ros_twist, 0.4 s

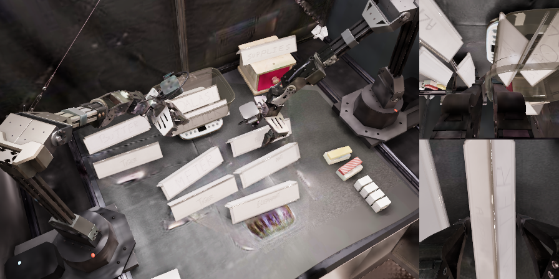R 105 -102 17, 2 33 -94, 100 -7 -1, 61. L 202 106 119, -5 -71 -70, 100 -7 -1, 3. Camera -388 331 928, 50 -26 -82, -46 -89 0

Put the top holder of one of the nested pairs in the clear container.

right_twist: {linear: {x: 0.000, y: -0.002, z: 0.075}, angular: {x: 0.00, y: 0.00, z: 0.00}}
right_gripper: {position: 0.021}
left_twist: {linear: {x: 0.000, y: 0.000, z: 0.000}, angular: {x: 0.00, y: 0.00, z: 0.00}}
left_gripper: {position: 0.000}
